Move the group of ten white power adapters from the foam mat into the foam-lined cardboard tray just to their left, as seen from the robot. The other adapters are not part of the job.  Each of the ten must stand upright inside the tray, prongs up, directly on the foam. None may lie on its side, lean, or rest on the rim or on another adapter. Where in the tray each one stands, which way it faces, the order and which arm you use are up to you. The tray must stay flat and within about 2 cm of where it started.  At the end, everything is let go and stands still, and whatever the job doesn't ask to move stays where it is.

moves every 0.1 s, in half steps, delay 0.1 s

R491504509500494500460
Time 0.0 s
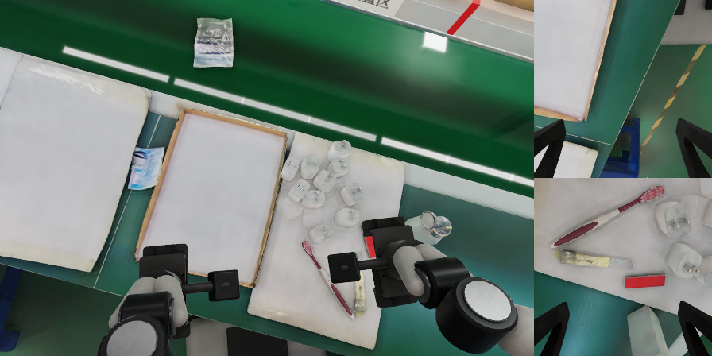C572 R568661258498600504487496599089e630575210 L481665246500600500509500400089e431576189

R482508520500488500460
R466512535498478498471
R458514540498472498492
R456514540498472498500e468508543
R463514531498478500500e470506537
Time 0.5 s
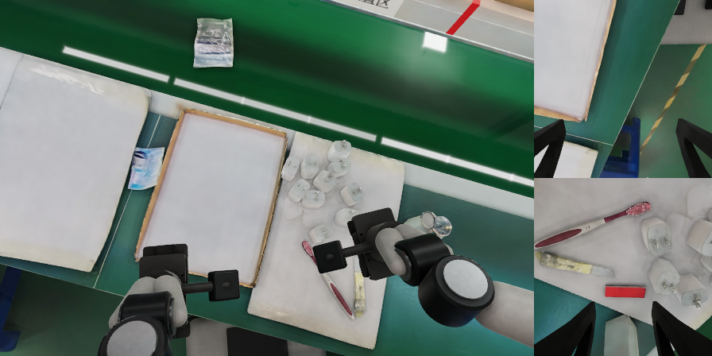C572 R562663266499600502473497596046e627578216 L481665246500600500509500400089e431576189

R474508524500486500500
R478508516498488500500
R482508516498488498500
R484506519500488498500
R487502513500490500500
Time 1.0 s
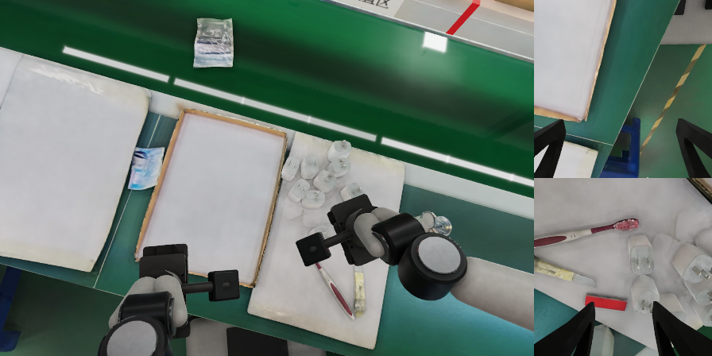C572 R557666270500600500462500592046e622580222 L481665246500600500509500400089e431576189

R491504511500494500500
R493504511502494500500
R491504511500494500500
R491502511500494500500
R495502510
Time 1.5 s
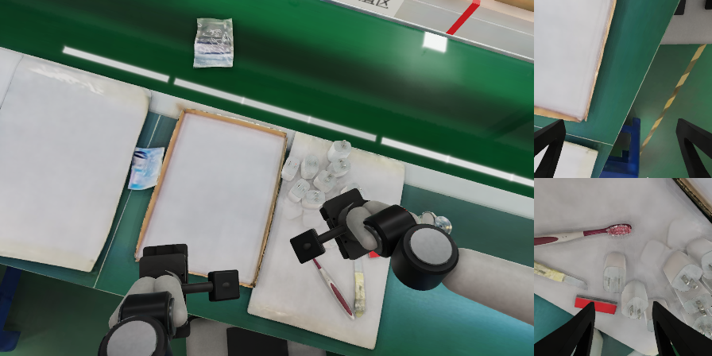C572 R554666273500600500457500590046e620581224 L481665246500600500509500400089e431576189

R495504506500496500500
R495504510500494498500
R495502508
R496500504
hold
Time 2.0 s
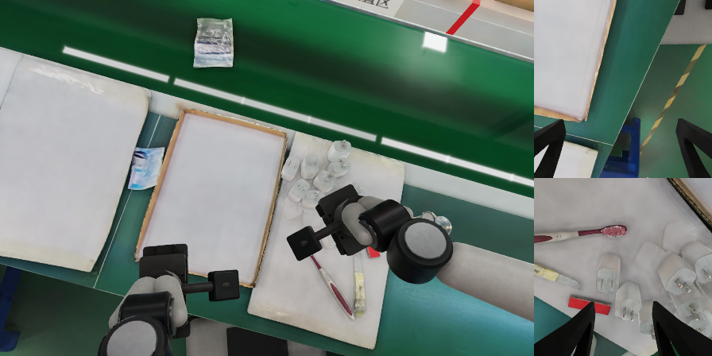C572 R553667274501600499454501589046e619581225 L481665246500600500509500400089e431576189

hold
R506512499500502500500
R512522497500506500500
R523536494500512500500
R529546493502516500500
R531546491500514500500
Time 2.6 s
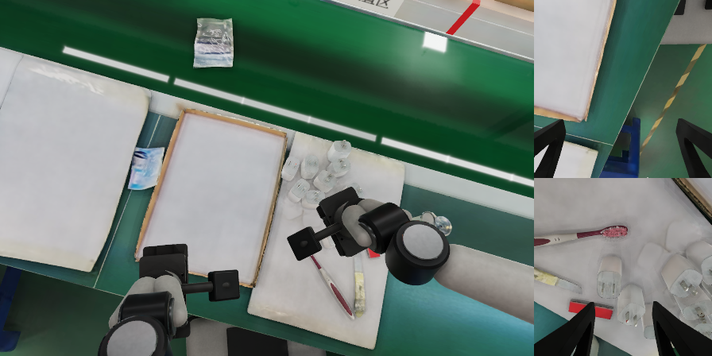C572 R554669274500600500456500590046e619583225 L481665246500600500509500400089e431576189

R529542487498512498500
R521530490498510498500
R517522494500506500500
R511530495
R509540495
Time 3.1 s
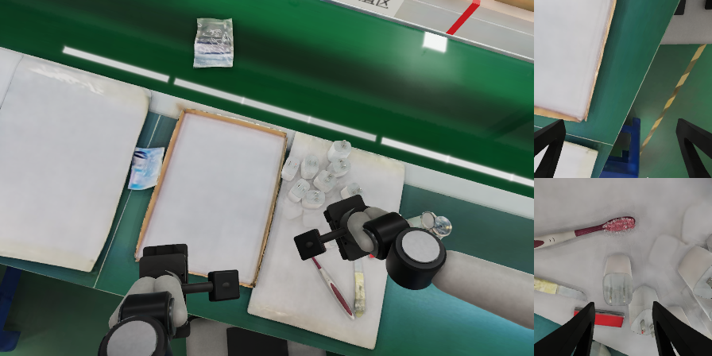C572 R559677272500600500465500594046e620587224 L481665246500600500509500400089e431576189

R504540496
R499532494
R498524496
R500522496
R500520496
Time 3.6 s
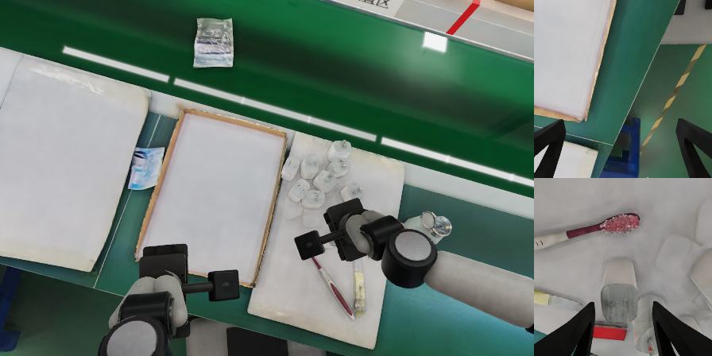C572 R560684273500600500466500594046e620591224 L481665246500600500509500400089e431576189

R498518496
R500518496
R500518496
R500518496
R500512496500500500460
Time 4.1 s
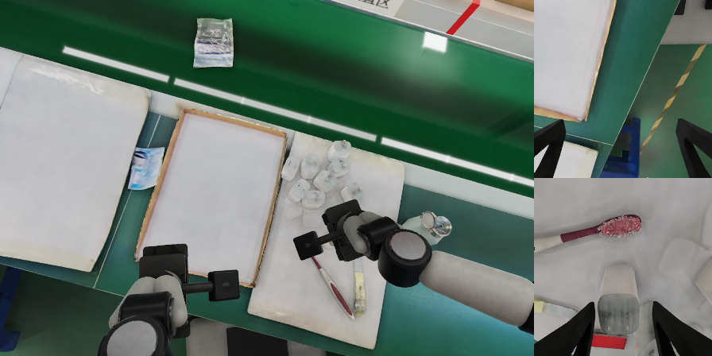C572 R560687273500600500466500594046e619592224 L481665246500600500509500400089e431576189

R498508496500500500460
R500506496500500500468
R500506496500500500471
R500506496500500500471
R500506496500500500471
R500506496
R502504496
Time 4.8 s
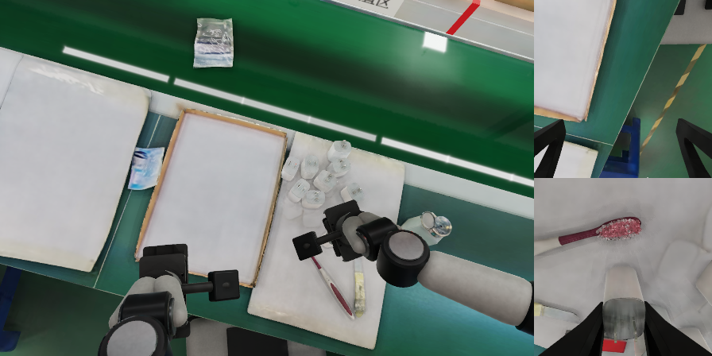C572 R560688273500600500466500594030e619593224 L481665246500600500509500400089e431576189

R500504496
R502504496
R503504494
R502504496
R502504496
R502504496
R502488496
R506470497
R484452500498498500490
R467442511500498498490
R441452510500496500490
R423464511500494502490
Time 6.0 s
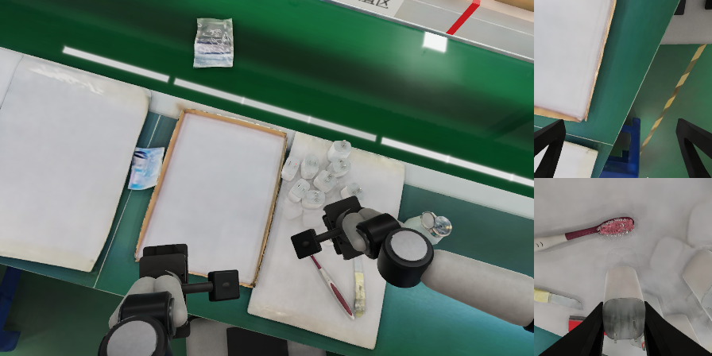C572 R557680273501600501465500594030e618590226 L481665246500600500509500400089e431576189

R423480511500494502490
R428488513
R430492515500496500490
R426492517
R426490519502496500490
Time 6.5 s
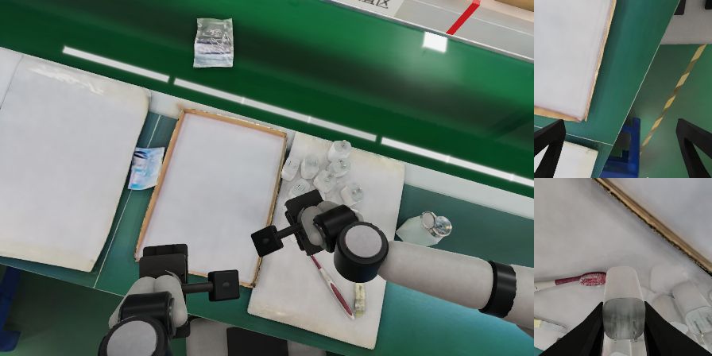C572 R539678275501600499461501592030e607594233 L481665246500600500509500400089e431576189

R426490517
R426490517502496500490
R426490517502496500490
R424488519502496502490
R424488519502496502490
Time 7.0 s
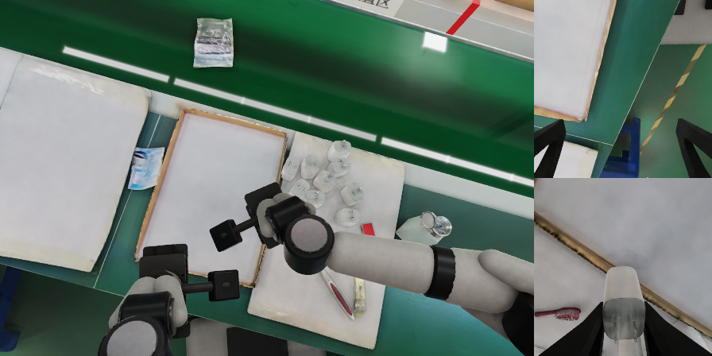C572 R521678278501600500457501590030e593598239 L481665246500600500509500400089e431576189

R426490517500496502490
R424492513500494500490
R422492513
R421492510500494502490
R421494510500494502490
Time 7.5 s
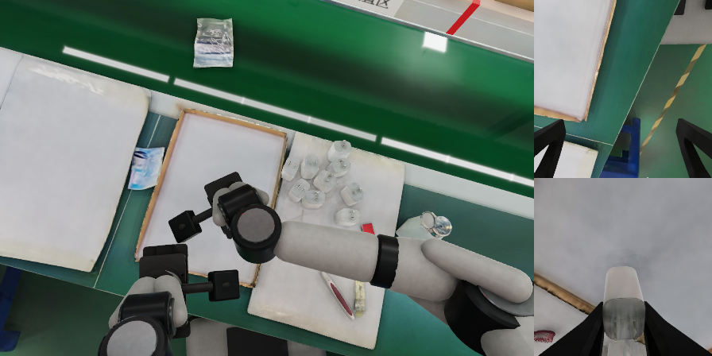C572 R504678282502600501454500589030e576600242 L481665246500600500509500400089e431576189

R425496511
R425500509500496502490
R425502507498494504490
R435506506
R443508505498496502490
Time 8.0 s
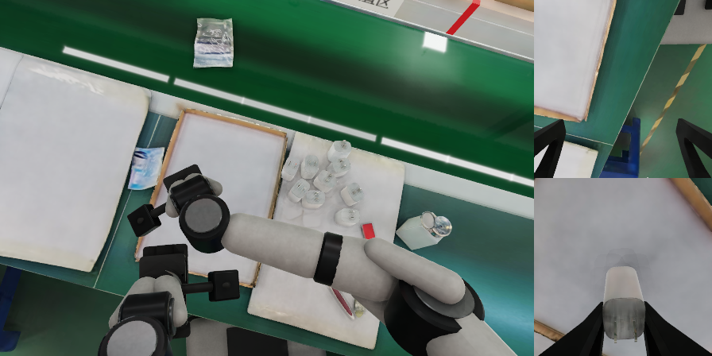C572 R487679285501600501451500587030e559602241 L481665246500600500509500400089e431576189

R466502501
R470502499
R472506503
R480506504
R480506500
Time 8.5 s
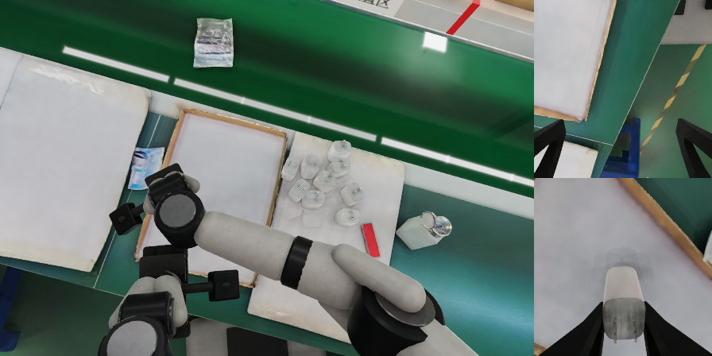C572 R480682285501600499450501587030e549602239 L481665246500600500509500400089e431576189

R486508503502498500490
R490510501
R492508501
R494506501
R498508504
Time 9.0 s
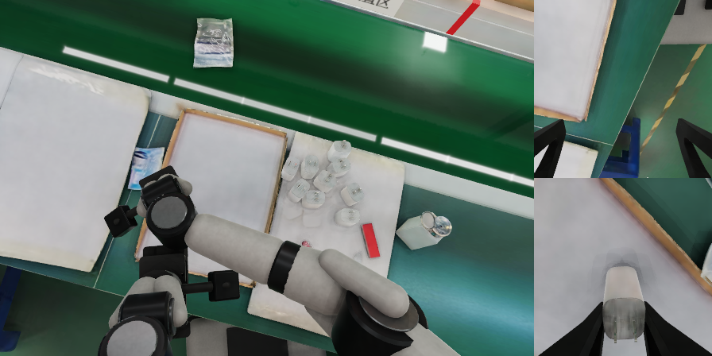C572 R477685285502600500449501586030e545603237 L481665246500600500509500400089e431576189

R498508504
R498508502
R496504502
R496504502500500502520
R498502502500500502520
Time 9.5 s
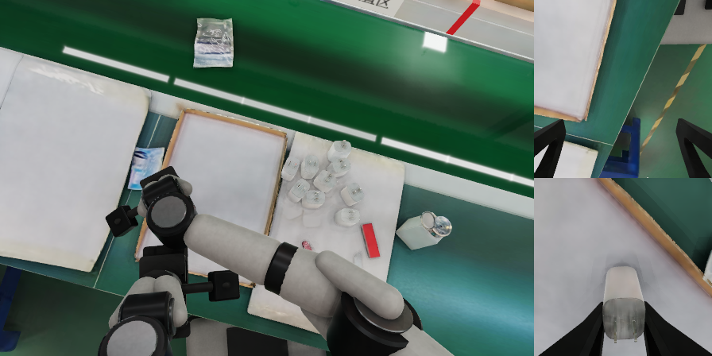C572 R477687286502600500449501586030e544603237 L481665246500600500509500400089e431576189

R498502500500498502518
hold
hold
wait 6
R502482502
R506466505
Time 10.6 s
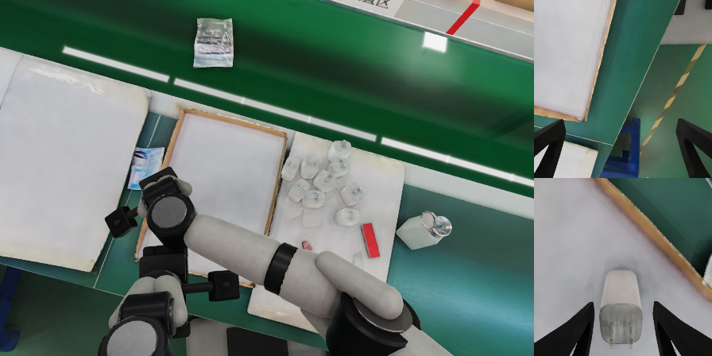C572 R476687286501600501448500586048e545603237 L481665246500600500509500400089e431576189

R511452509500500500500
R515452510498496498500
R537458512500492498510
R553462511500488498510
R573478511498486498506
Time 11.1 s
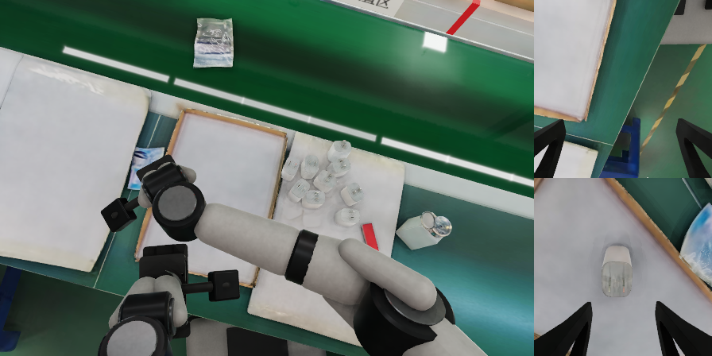C572 R479674287499600501444498583053e553599240 L481665246500600500509500400089e431576189

R583492512498486496500
R584502506498484496500
R580504504500484498500
R576504503500484498500
R578506502500486498500
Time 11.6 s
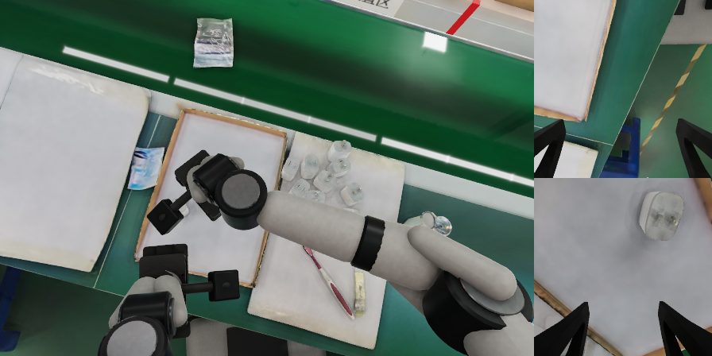C572 R497672289500600500432500573056e572596243 L481665246500600500509500400089e431576189

R576504501500486500500
R576504499498484500500
R578504500498484498500
R577504497500484498500
R573504495500484500500
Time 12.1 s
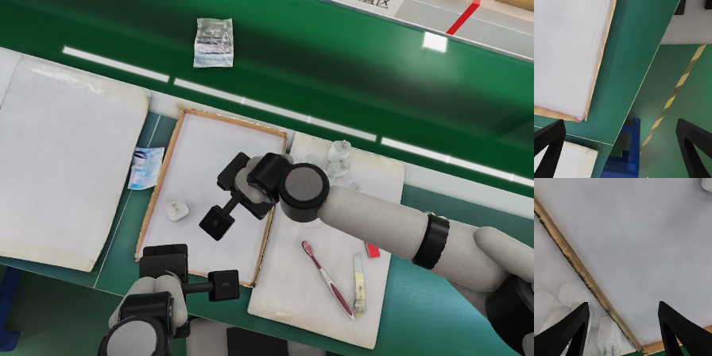C572 R515672289500600500421500562056e588592242 L481665246500600500509500400089e431576189

R573504495498484500500
R575504493498486498500
R575502493500486498500
R573502493500484500500
R575502495500484500500
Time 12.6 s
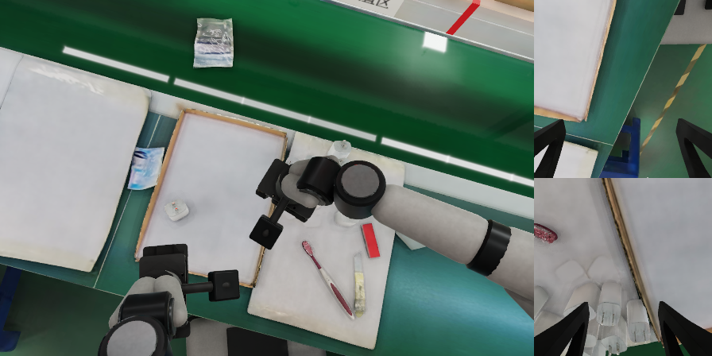C572 R532672288500600500413500549056e600587238 L481665246500600500509500400089e431576189

R577504493500484498500
R575504493500484498500
R573504495502484498500
R575502495502484498500
R571504493500484498500
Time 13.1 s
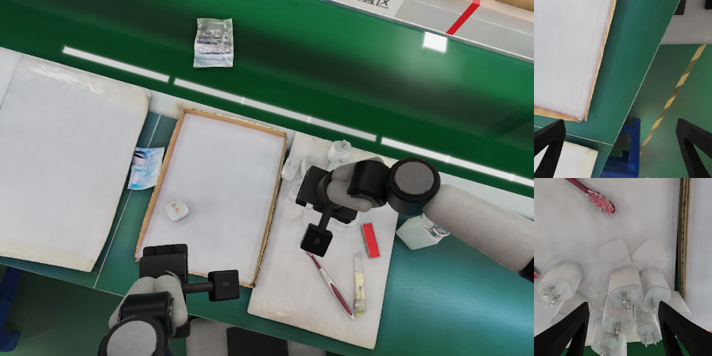C572 R549672286500600500406500535056e610583232 L481665246500600500509500400089e431576189

R563506494500486498500
R542508498500492498500
R536510499500494498500
R532510497500494500500
R534510497500494498500
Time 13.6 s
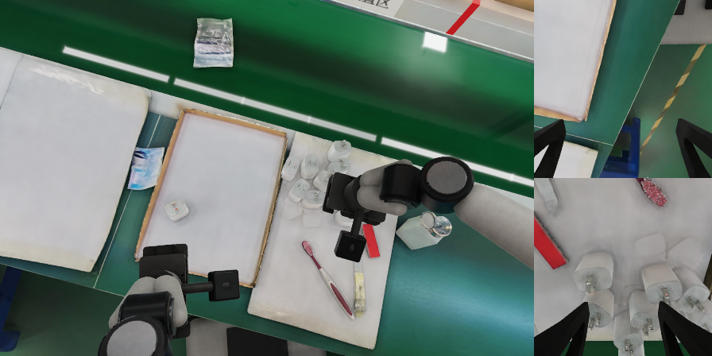C572 R560673285500600500403500525056e614580229 L481665246500600500509500400089e431576189

R526508501
R518510498
R516512498500498500500
R518514496
R520512496500498498500
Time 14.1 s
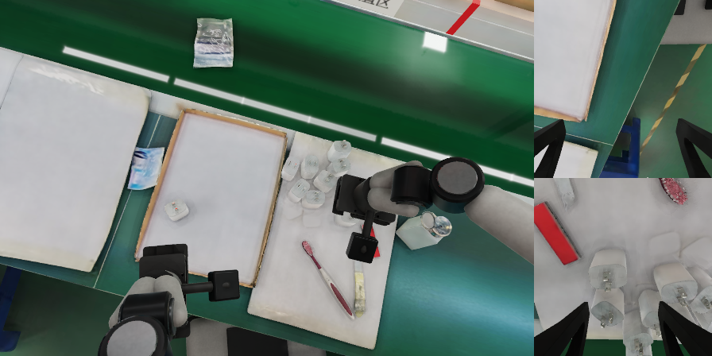C572 R564673285500600501402500522056e615580228 L481665246500600500509500400089e431576189

R514510497
R512512497498498500500
R510514497498496500500
R512516499
R506510499
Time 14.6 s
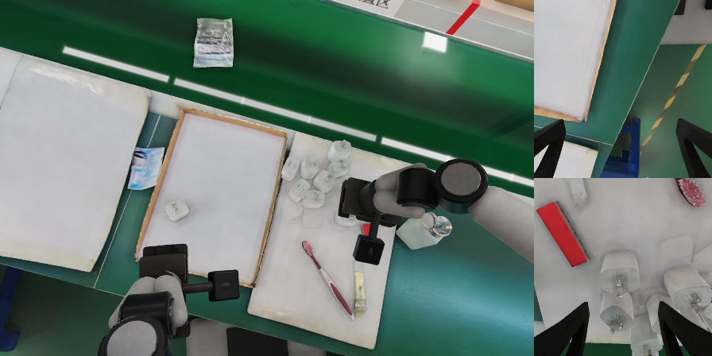C572 R567675284500600500402500519056e616580227 L481665246500600500509500400089e431576189

R504506500
R504504500
R504506500
R504506500
R502504500
R504504500
R502504500
R502504500
R502504500
R502504500
R502504502
R502504502
R504504500
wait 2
R500506500500496500500
R498510498500492500500
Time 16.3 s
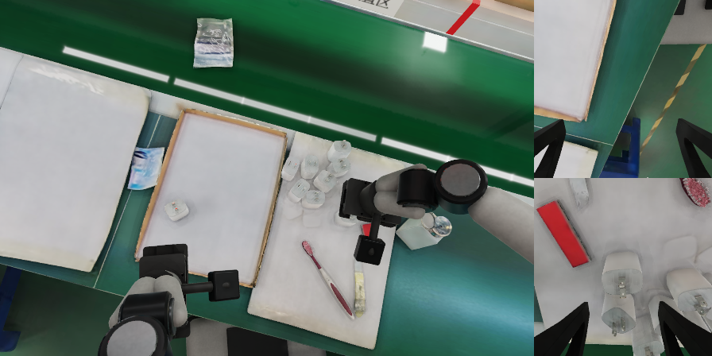C572 R568676284501600500402500519056e616581227 L481665246500600500509500400089e431576189

R496518496500488500500
R492522495500486500500
R495530493500490500500
R496532496500494500500
R498534498
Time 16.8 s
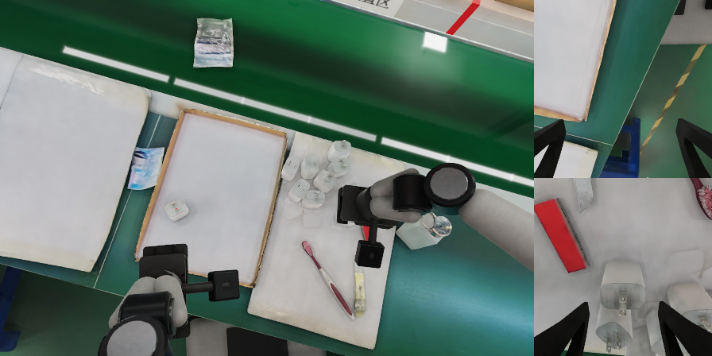C572 R568681283501600501401501510056e615583228 L481665246500600500509500400089e431576189

R498532498
R496526500
R496520502
R498512504500500500460
R498508504500500500460
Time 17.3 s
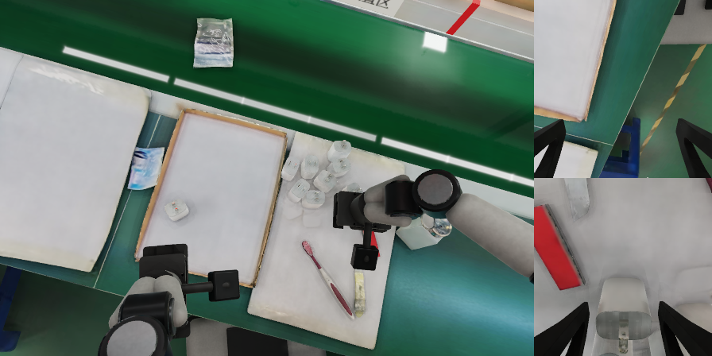C572 R568688282501600500400501509050e614587230 L481665246500600500509500400089e431576189

R497502506500500500460
R498502504502500500461
R500484504502502500461
R504466504502506500461
R494438503500512500490
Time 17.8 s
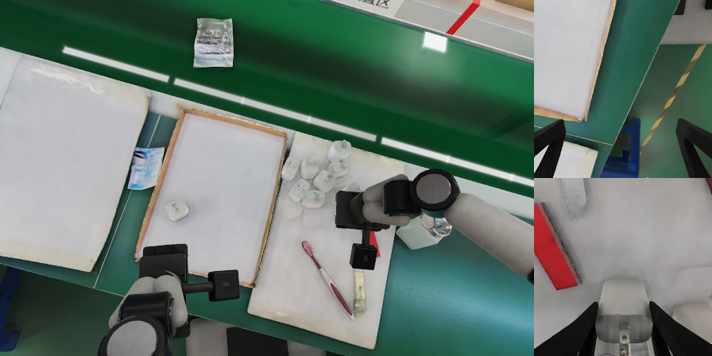C572 R567687282501600500400501509040e614587230 L481665246500600500509500400089e431576189

R485418509500518500490
R459418508500518500490
R443426507502518500490
R433452504500516500490
R423474503498514500490
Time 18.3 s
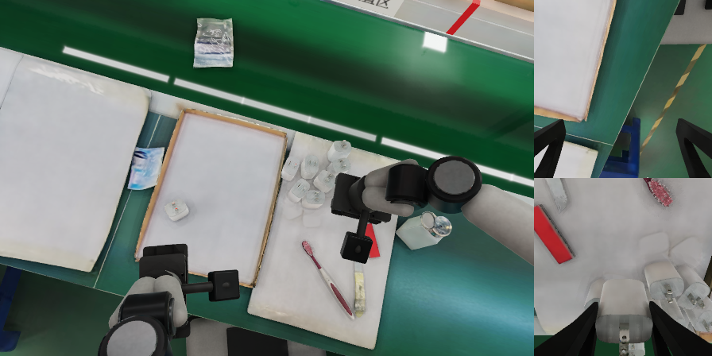C572 R559669285500600501403500524040e614579229 L481665246500600500509500400089e431576189

R419492502498514500490
R418496500500514502490
R420498500500514502490
R420500498498514502490
R420500500496514502490
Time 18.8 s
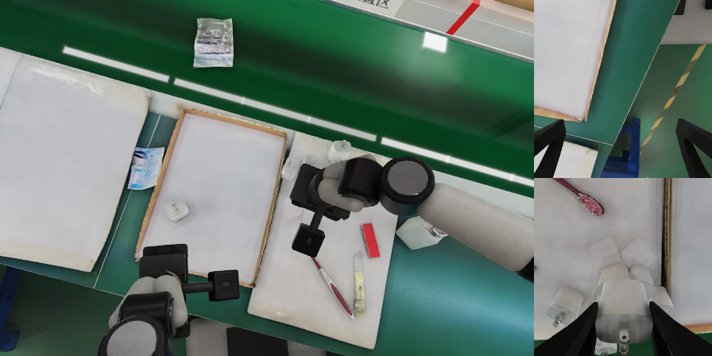C572 R544668286501600502406500535040e608581233 L481665246500600500509500400089e431576189

R419498504498514502490
R423498505498514502490
R421498502498514502490
R421498502498516500490
R419498502498514500490
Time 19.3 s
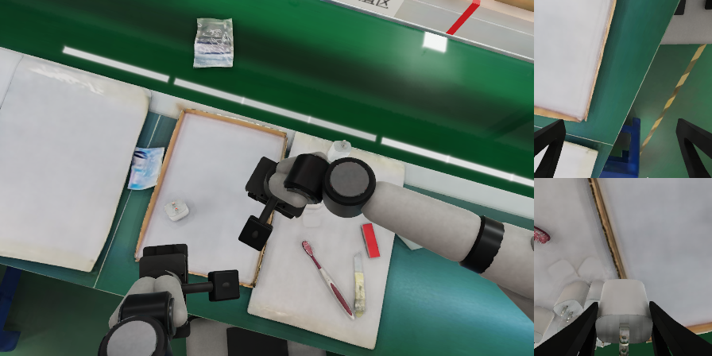C572 R523668288501600501412500548040e595587240 L481665246500600500509500400089e431576189

R419502502498514502490
R421506502498514502490
R425516503498514500490
R425520503500514500490
R432526501500514500490
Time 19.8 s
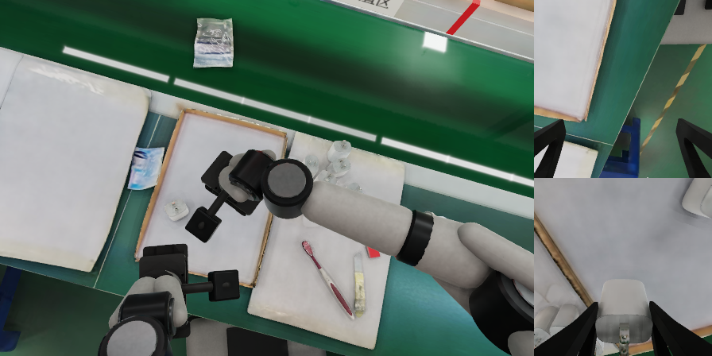C572 R505671289501600500419500559040e580593243 L481665246500600500509500400089e431576189

R438530500500512502490
R450534501498512502490
R458536500498510500490
R474522501500508500490
R480518498500506502490
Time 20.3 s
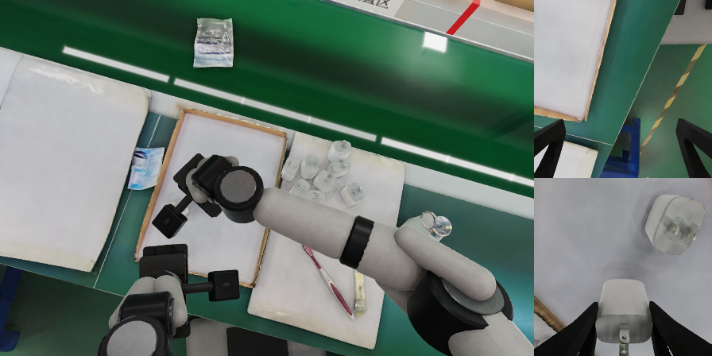C572 R494679290502600499425502566040e566599243 L481665246500600500509500400089e431576189

R486520503502506502490
R490524503500508500490
R492520499
R492512499
R494508501
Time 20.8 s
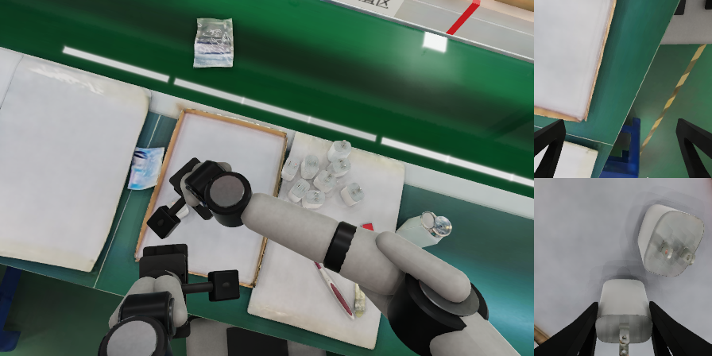C572 R492684290502600499428502569040e562602242 L481665246500600500509500400089e431576189

R496510502
R498510502
R494510499
R494510499
R496506500
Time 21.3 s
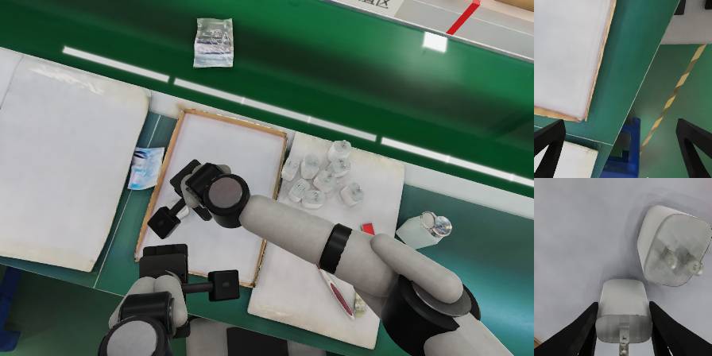C572 R491687290502600500428502570040e561603241 L481665246500600500509500400089e431576189

R496502500502502502521
R496502500500502502521
R496502500500500502519
R498502498500500500505
R498500500
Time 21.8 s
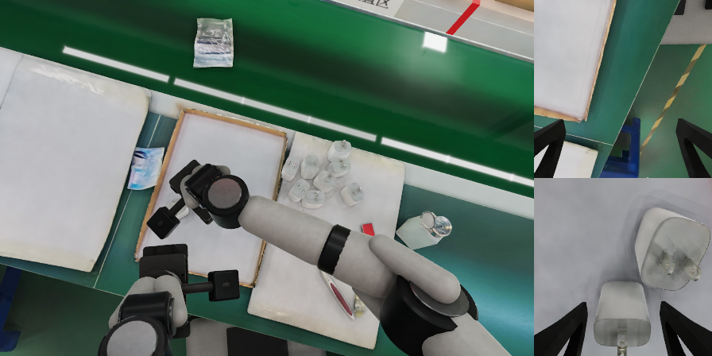C572 R491688290501600500428501570059e561604241 L481665246500600500509500400089e431576189

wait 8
R504482502
R508466505
R510446503
R518440502498504500500
R540448504498506500500
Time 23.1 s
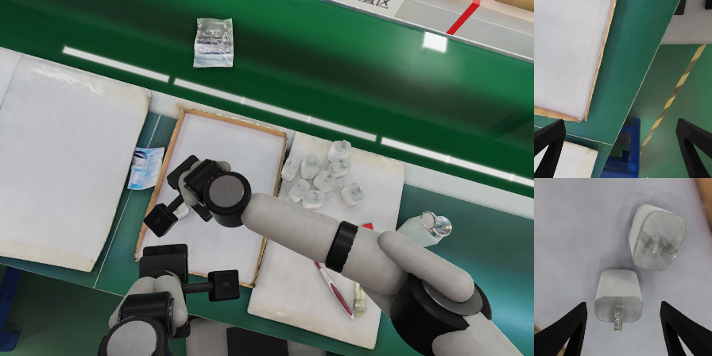C572 R491680291500600501429499570059e564601242 L481665246500600500509500400089e431576189

R560460504498508500500
R580478506498510498500
R584492504498508496500
R580500500496506498500
R578500500496508500500
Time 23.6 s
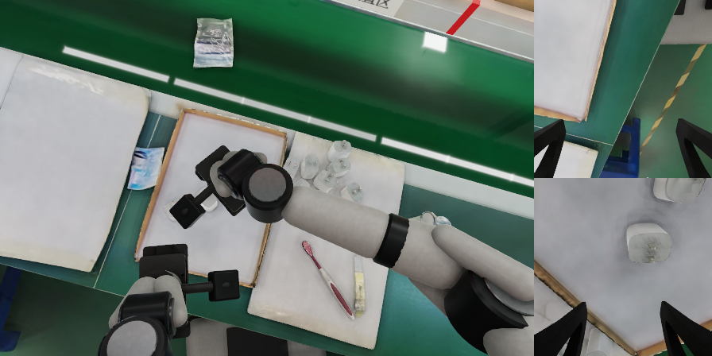C572 R505673292500600501433499574059e578596243 L481665246500600500509500400089e431576189

R578500502498508500500
R578502504498508498500
R576502501498508498500
R574500499498506500500
R574500499498506500500
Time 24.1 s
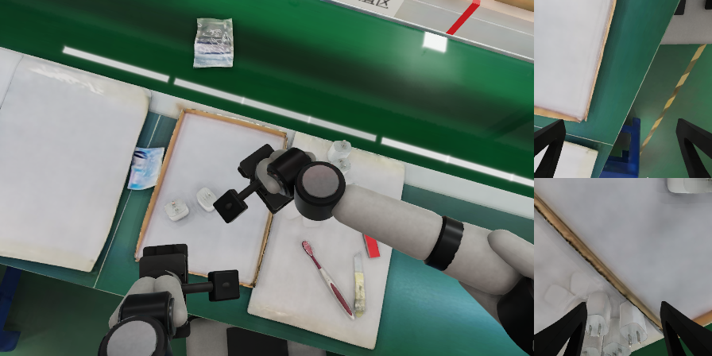C572 R523673293501600501438500578059e592593241 L481665246500600500509500400089e431576189

R576500499498506500500
R574498499498506500500
R573498497498506502500
R572498499498506502500
R572498499498506500500
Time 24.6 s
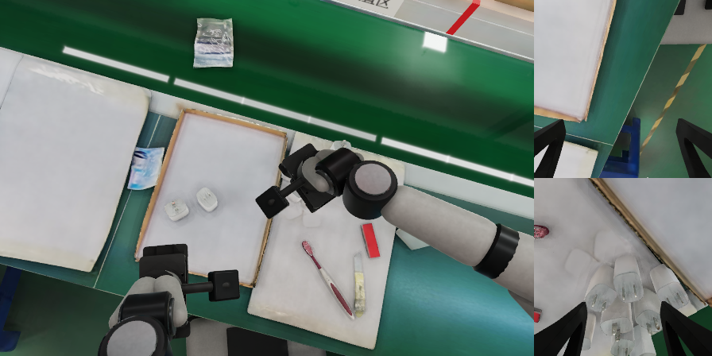C572 R540673294501600501442500582059e602590237 L481665246500600500509500400089e431576189

R572500499498506500500
R570498499498506502500
R568500499498506502500
R558498502500506502500
R534500497
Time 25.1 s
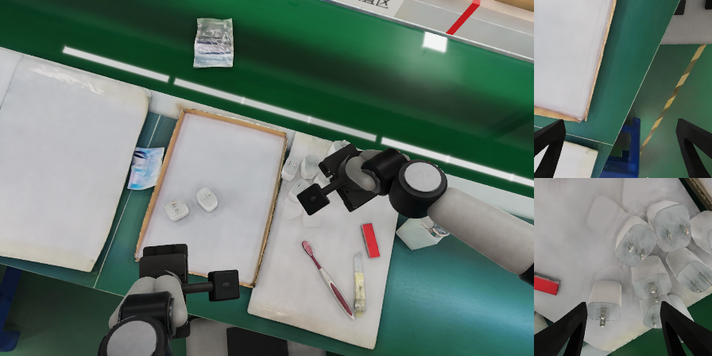C572 R560674295502600501447501585059e612586231 L481665246500600500509500400089e431576189

R526502497498504502500
R522502496
R522502498
R516500498
R514502497498504504500
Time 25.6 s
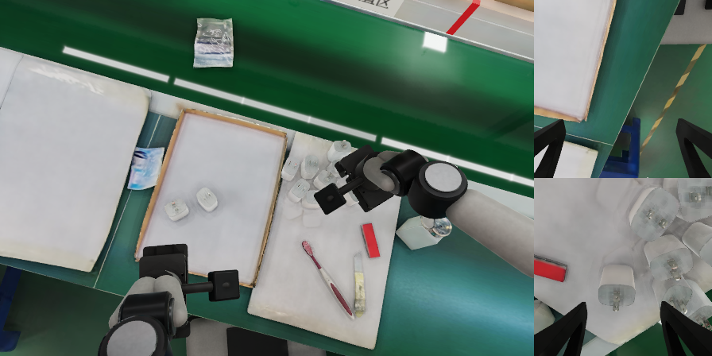C572 R567675295502600501449501586059e615585229 L481665246500600500509500400089e431576189

R510502499
R514504497
R514502497
R508500499
R506502499
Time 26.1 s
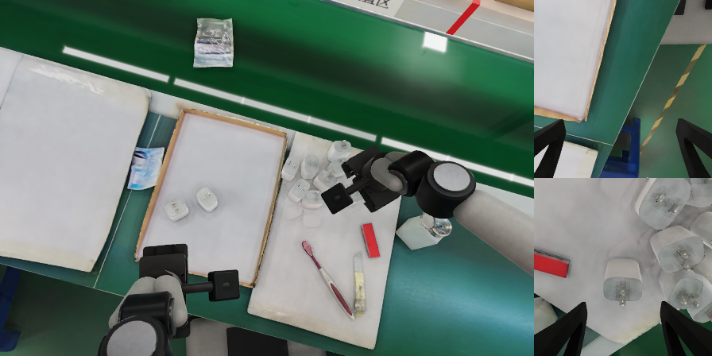C572 R570675295501600500450501587059e616585228 L481665246500600500509500400089e431576189

R506506499500502502500
R508508499
R508504499
R504500498
hold
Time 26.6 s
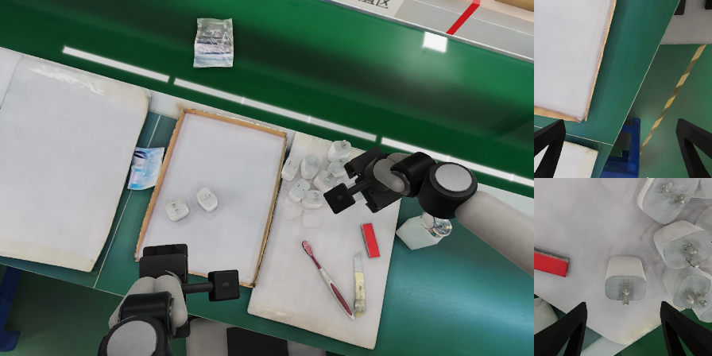C572 R571677296501600500451500587059e617586228 L481665246500600500509500400089e431576189

hold
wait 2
R498506502
R493516505
R496530504
R490538499
